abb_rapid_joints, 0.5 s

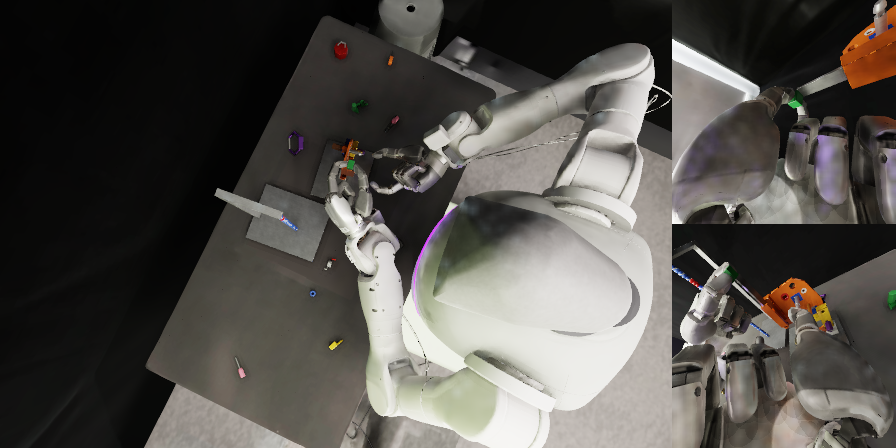R joints -13 -72 71 128 100 -18 -11, 353 -136 195, 93 36 4, 36 -93 9, 59, tips -60 -52 203, -58 -121 203, -29 -70 100, -9 -76 95, 8 -85 85. L joints 23 -24 34 104 -81 -36 2, 411 -100 267, 24 -96 14, 97 24 -6, 11, tips -42 87 190, -41 105 190, -23 78 97, -4 79 90, 17 85 83. Camera 347 107 1089, 4 -9 -100, -90 -44 0
T_ROB_R: MoveAbsJ [-13.0,-71.6,70.5,128.3,99.8,-17.8,-11.1], vmax, fine, tool0;
T_ROB_R: g_MoveTo 58.7;
T_ROB_R: Set_thumb [-60.0,-51.6,202.5];
T_ROB_R: Set_index [-57.6,-120.7,202.6];
T_ROB_R: Set_middle [-29.2,-70.3,100.1];
T_ROB_R: Set_ring [-9.1,-75.6,95.2];
T_ROB_R: Set_little [8.5,-85.0,84.8];
T_ROB_L: MoveAbsJ [23.4,-23.7,34.1,104.0,-81.0,-35.8,2.4], vmax, fine, tool0;
T_ROB_L: g_MoveTo 11.4;
T_ROB_L: Set_thumb [-41.8,86.8,190.0];
T_ROB_L: Set_index [-40.9,105.3,190.3];
T_ROB_L: Set_middle [-23.5,77.7,97.1];
T_ROB_L: Set_ring [-3.7,78.7,90.5];
T_ROB_L: Set_little [16.5,85.2,83.2];

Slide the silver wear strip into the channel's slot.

T_ROB_R: g_MoveTo 60.9;
T_ROB_R: Set_thumb [-59.7,-52.5,202.5];
T_ROB_R: Set_index [-57.6,-120.6,202.5];
T_ROB_L: MoveAbsJ [23.0,-23.4,34.0,103.0,-80.7,-35.8,3.7], vmax, fine, tool0;
T_ROB_L: g_MoveTo 0.0;
T_ROB_L: Set_thumb [-41.9,86.7,190.0];
T_ROB_L: Set_index [-40.9,105.2,190.3];
